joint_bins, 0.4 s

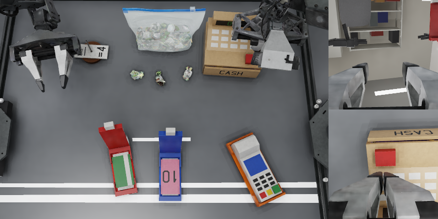R joints -41 -1 29 -1 65 -123, 197 -232 125, -1 -1 -100, 10 99 -1, 0. L joints 60 27 29 -43 107 -24, 104 244 131, -97 -19 -16, 20 -98 -1, 39. Camera -158 -16 826, 28 1 -96, 0 -100 -1

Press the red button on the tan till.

128 131 133 127 118 124 0 128 128 128 128 128 128 159
